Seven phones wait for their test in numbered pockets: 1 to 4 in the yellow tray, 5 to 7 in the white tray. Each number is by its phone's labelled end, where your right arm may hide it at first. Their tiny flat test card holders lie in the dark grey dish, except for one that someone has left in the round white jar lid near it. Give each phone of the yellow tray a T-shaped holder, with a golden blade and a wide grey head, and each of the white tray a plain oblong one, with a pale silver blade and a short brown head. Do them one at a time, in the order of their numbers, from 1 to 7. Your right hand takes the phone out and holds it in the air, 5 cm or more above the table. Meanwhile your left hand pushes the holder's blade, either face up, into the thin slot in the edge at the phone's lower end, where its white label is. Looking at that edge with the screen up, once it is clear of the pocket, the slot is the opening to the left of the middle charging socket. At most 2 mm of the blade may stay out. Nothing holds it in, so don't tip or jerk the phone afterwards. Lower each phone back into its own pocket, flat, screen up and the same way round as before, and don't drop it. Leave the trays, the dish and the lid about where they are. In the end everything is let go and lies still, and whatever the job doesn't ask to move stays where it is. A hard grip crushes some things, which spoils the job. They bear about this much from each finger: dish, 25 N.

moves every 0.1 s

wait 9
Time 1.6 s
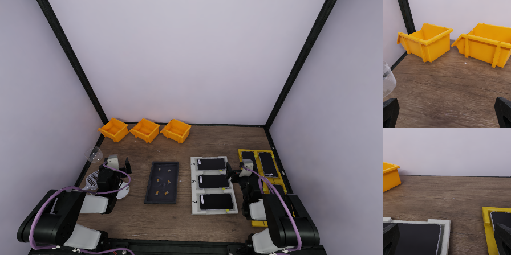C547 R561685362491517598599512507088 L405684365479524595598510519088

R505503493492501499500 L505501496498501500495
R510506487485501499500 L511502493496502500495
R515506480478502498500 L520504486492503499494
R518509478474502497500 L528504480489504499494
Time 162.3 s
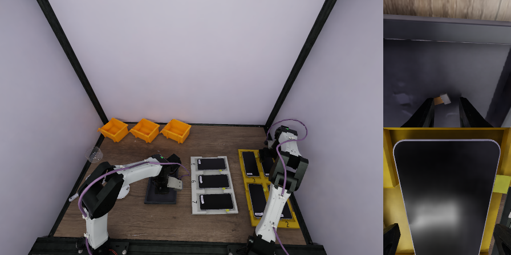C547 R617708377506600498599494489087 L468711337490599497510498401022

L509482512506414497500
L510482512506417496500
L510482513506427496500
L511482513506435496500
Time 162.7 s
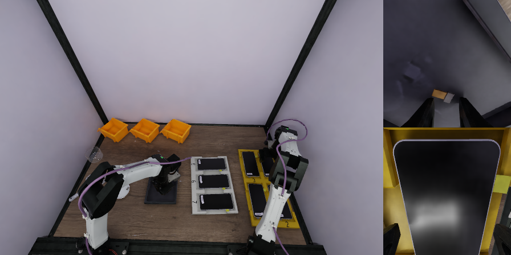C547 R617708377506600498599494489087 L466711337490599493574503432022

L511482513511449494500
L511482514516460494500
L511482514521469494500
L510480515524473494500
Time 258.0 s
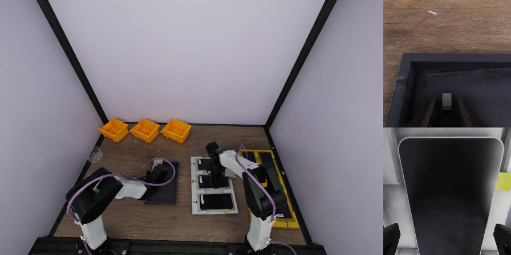C547 R532707348497600497496497400088 L456710366495565576600506501018

L499502500
R501502499 L499502500
R501502499
R500502499
R500502499
R500502499
R501502500
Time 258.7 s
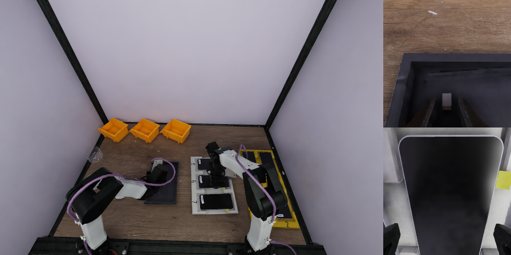C547 R532707348497600497496497400088 L456710366495564576600507501018

R501502500
R500502500
R500502500
hold
R500502500
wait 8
R500501500 L500501499500501500495
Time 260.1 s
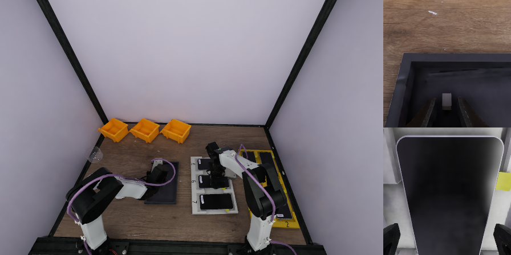C547 R532707347497600497496497400088 L456710366495564576600507501018

R500502499499500500500 L500501499500501500495
R500505499 L500502499499501500494
R500508499497500499500 L499501499499501500495
R500507499 L500502499499501500495
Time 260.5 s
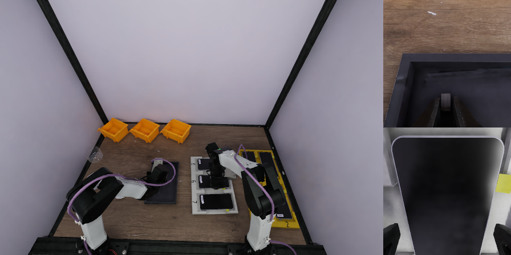C547 R532709347498600495496495400088 L456710366495564577600507501010

R500506499 L500502499499501500495
R499504502499500499500 L501501499499501500495
R499503503 L501501499499501500495
R499504503 L501501499499501500495
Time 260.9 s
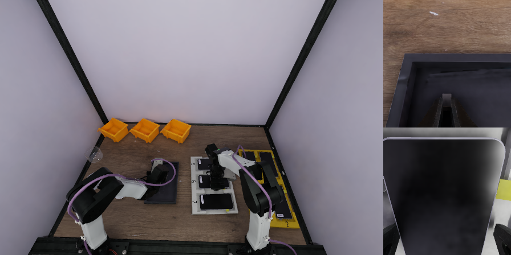C547 R533711346499600492496492400088 L455710367494564577600507501006

R499502504500500500500 L501501499499501500495
R498500505 L501501499499501499495
R498499505 L501501499499501500507
R498499505
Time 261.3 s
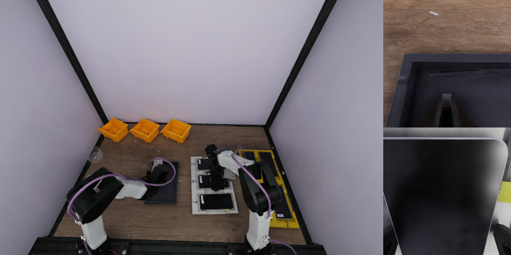C547 R533712346499600492496492400088 L455710367494564577600507501006

R498499505
R498499505
R498499504
R498499503
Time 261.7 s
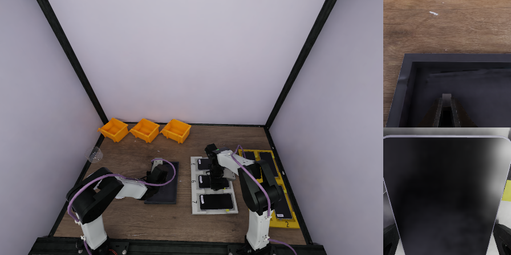C547 R532712347499600492496492400088 L455710367494564577600507501006

R499499502
R499499502
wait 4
R500499501500500500460 L501499499500501499500
R500499500500500500460 L502496500
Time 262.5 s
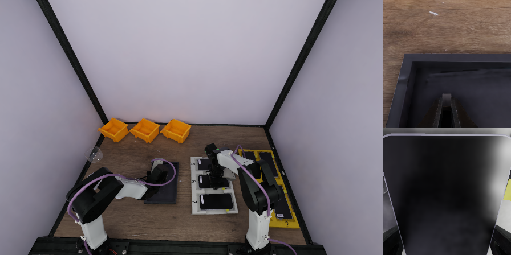C547 R532712347499600492496492400076 L455710367494564577600507501006

R500494501500500500460 L502491501502501498500
R500489500500500500460 L502487502503501497500
R499473501501500500460 L502477500502506498500
R499460500 L503468499502512498500
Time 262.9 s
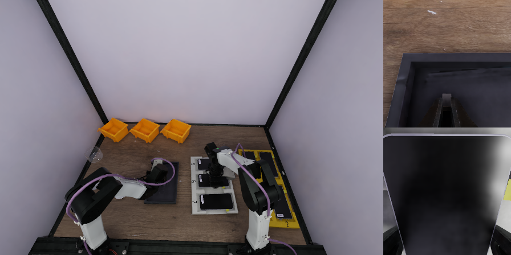C547 R532711348498600492496492400076 L456710366496565576600506500006

R492455500500494500490 L508461491502518499500
R485454501500488500490 L511458486504522500500
R476461500500480500490 L517464477504524501500
R471470499499475499490 L522471472503525502500
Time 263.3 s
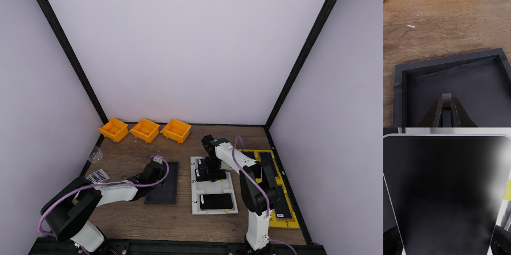C547 R526699352498600495507495400076 L460700362515567573597503477006

R469479498498472499490 L525476468502525502500
R469487499497471498490 L527477467502525502500
R471490500496470497490 L529477466503526502500
R471488501497471497490 L527477466503525502500
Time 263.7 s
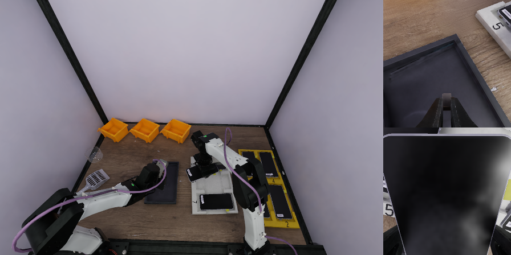C547 R516695355499600495534495406076 L468695353532568566588504453006

R480489499498478498490 L518483476504518501500
R484489497498481498490 L516485479504516501500
R489490496498483498490 L514486481504514501500
R488489498498484498490 L515485481504514501500
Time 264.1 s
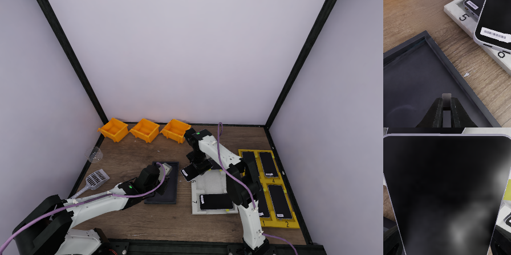C547 R510693356501600494551495414076 L473693346542570558579504439007

R489491498499487498490 L513484486504511499500
R492493495498490498490 L513483493505509499500
R496494494498492498490 L513483499505507498500
R498494495499494498490 L515482502506506498500
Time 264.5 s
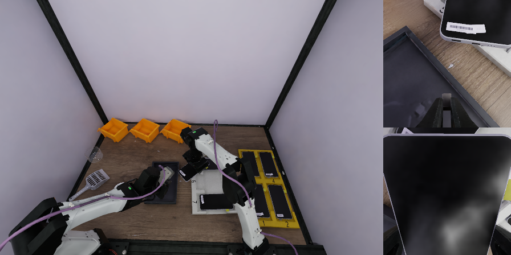C547 R507692357502600494559494419076 L475693341546572551572503431007

R498494496499495499490 L517478506507505497500
R497493497500496499490 L517477508508504497500
R498494497500496499490 L517477512508502496500
R499495496 L516480513508501497500
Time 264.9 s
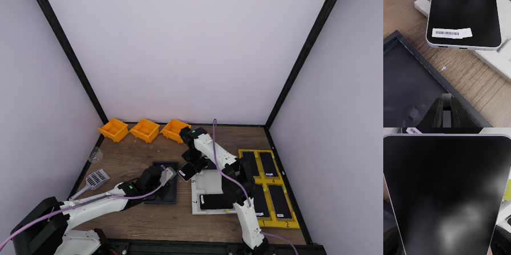C547 R506692357502600494561494421076 L477692341548572549569503428007

R501495496 L515480514508500497500
R501495496 L513480513508500496500
R501495496 L510479512508499496500
R501496497 L509479512508499496500
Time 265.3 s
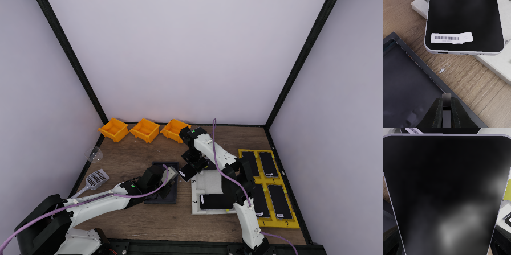C547 R506691357502600493562493422076 L479693341548573548569503427007

R500496498 L509479512508499496500
R501496499 L509479512508499496500
R501496501 L508480511508499496500
R501497501 L506485509507499497500
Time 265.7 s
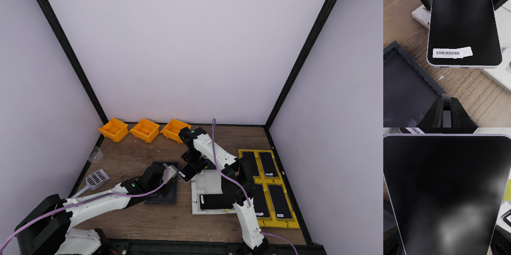C547 R506691356503600492563492423076 L481690343550571550568504427007

R501497501 L503489507505499498500
R501498501 L501492505503499498500
R501498501 L500494503
R501498501 L499497502
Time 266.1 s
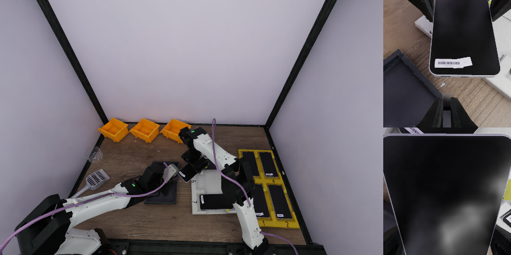C547 R506691356503600493563492423076 L482688344551568553569505427007

R500498501 L499498501
R500498501
R500498501
R500498501
R500498501
R500498501
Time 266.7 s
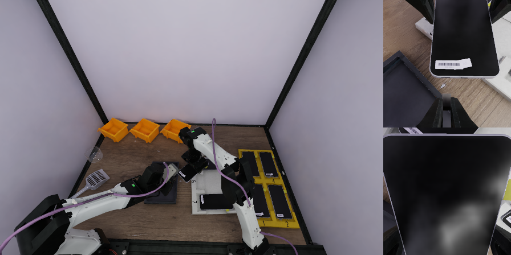C547 R506691356504600493563492423076 L482687344551568553569505427007

R500498501
hold
R500498500
L500501499
L500501499
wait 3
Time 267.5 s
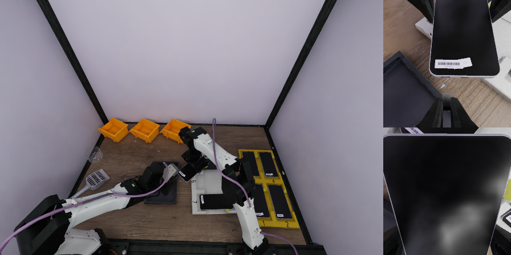C547 R506690356503600493563493423076 L482687344551567553569505427007

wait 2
R501502499
R501502499 L499501500501500500500
R501502499 L500501500502501499500
R500502499 L500501500503502498500
L501501501504503498500
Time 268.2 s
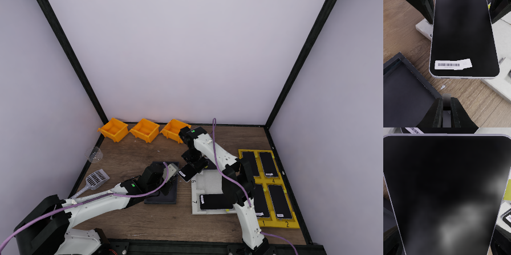C547 R506690356503600494563493423076 L482687344552566554568505427007

L500502500504504497500
L499505499504504497500
L498508498503504497500
L498509498503504498500
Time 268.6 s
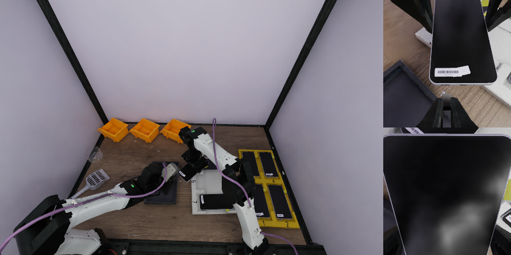C547 R506690356503600494563493423076 L483685345555563555567506426007

L499507498503504498500
L498507498503504498500
L497509497502503499500
L497510497501503499500
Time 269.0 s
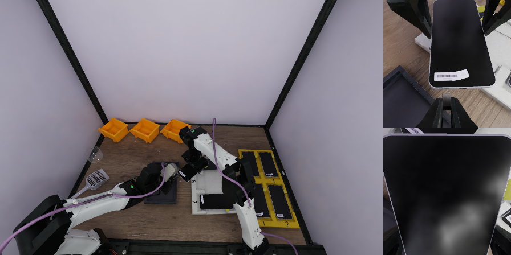C547 R506690356503600494563493423076 L483685346558560555565506425007

L497510497
L497510497
L496510497
L498507497
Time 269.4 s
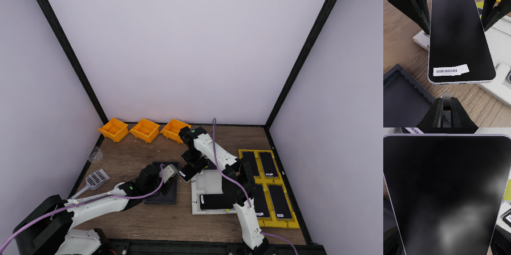C547 R506690356503600494563493423076 L483686345559559555564506424007

L500504499
L500502500
L500502500
L499503500
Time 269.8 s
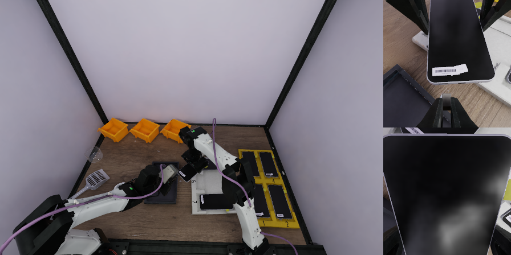C547 R506690356503600494563493423076 L483686345560559555564506423007

L499503500
L499503500
L499503500
L499502500
hold
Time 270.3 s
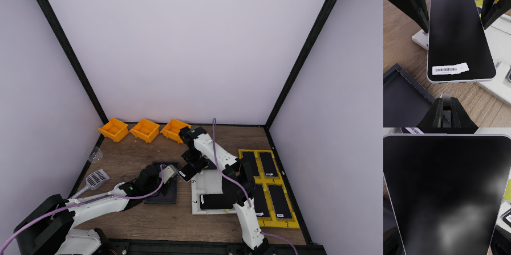C547 R506690356503600494563493423076 L483687345560559554564506423007

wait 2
L501501500
L502501501499499501500
L503500502
L503499503499498501500
L504496504
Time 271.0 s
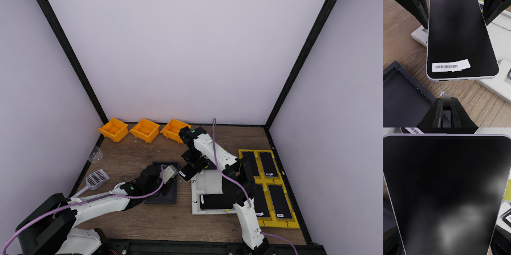C547 R506690356503600494563493423076 L483689345559560554564506423007

L506494505499497501500
L507493506499496501500
L507491508500496501500
L507489507500496500500
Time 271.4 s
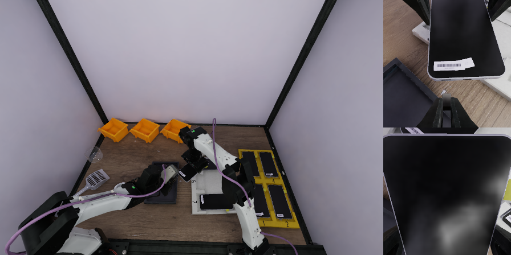C547 R506690356503600493563493423076 L483690346557562554565507424007

L506489506500497499500
L506490505
L506490505
L506489505
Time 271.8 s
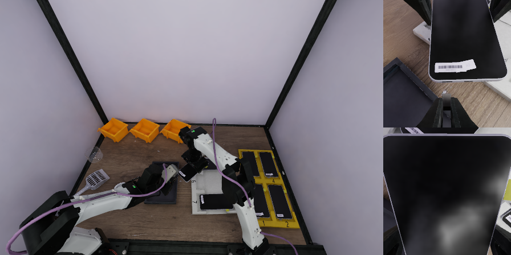C547 R506690356503600493563493423076 L483689346556563554566506425007

L505489504
L503493502
hold
hold
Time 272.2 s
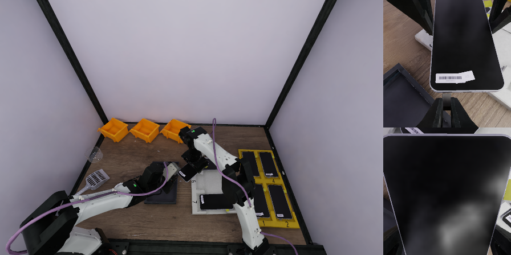C547 R506690356503600493563493423076 L484687347556562555567506426007

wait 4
L500499499501501500500
L499499497502502499500
L498499496502502499500
L497499494502503498500
L495500493503503498500
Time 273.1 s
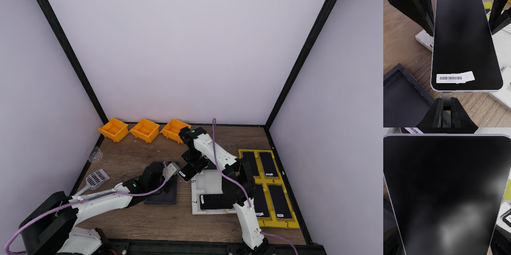C547 R506690356503600493563493423076 L484687347556561556567506426007

L494502492503504499500
L495505492502504499500
L497505493502504499500
L498504494502504499500
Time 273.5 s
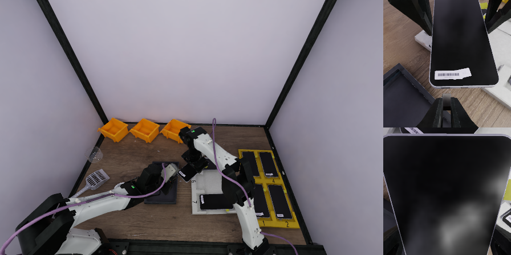C547 R506690356503600493563493423076 L483686346557560556566506425007

L498504495501504500500
L498504495501503500500
L498503496501503500500
L497503496
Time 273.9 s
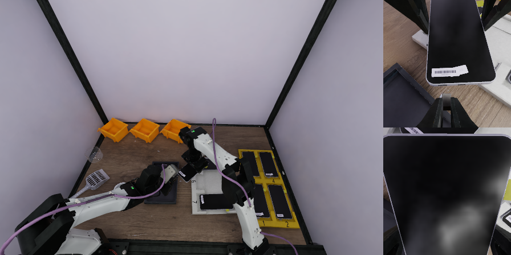C547 R506690356503600493563493423076 L483687345558560554564507424007

L498502498
hold
hold
hold
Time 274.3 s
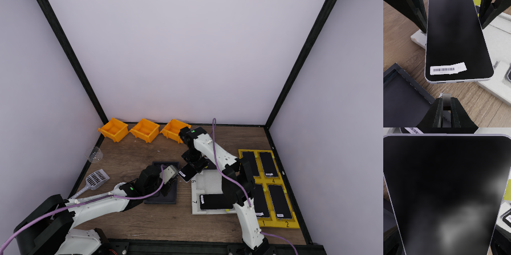C547 R506690356503600493563493423076 L483687344559559554563507423006

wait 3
L500501501
L501502502
L501501503499498501500
L502501504499497501500
L503501505498497501500
L504501506498497501500
L506501507497496501500
L507499508497496501500
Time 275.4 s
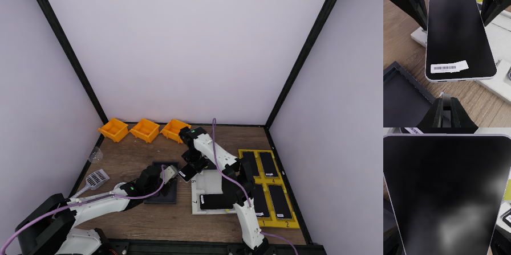C547 R506690356503600493563493423076 L483688345558560554564507423006

L507496508498496501500
L505495507499496501500
L504497505499497501500
L503498504498497501500
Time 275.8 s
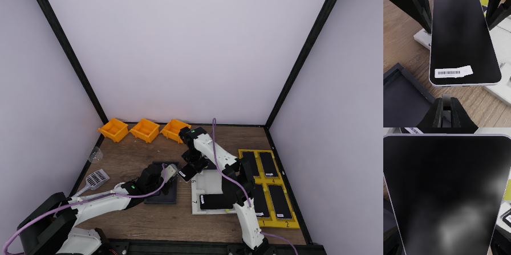C547 R506690356503600493563493423076 L483688346557560555565507425006

L504498504
L504498503
L503500501
L500502500
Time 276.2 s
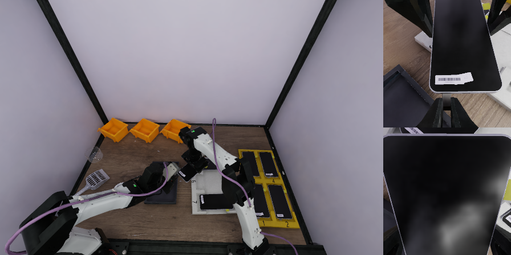C547 R506690356503600493563493423076 L484687347556562555567506426006

L499502500
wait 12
R498500499
R496500498500499500490
R495500498
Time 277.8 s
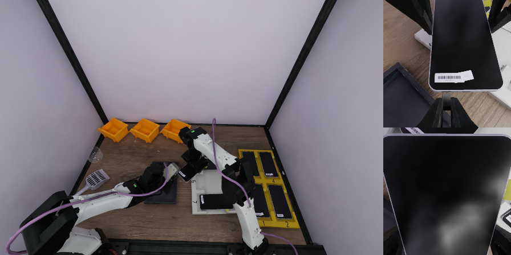C547 R506690356503600493563493423076 L484688347556562555567506426006

R495500498
R497500499
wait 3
L502499501
L503499503
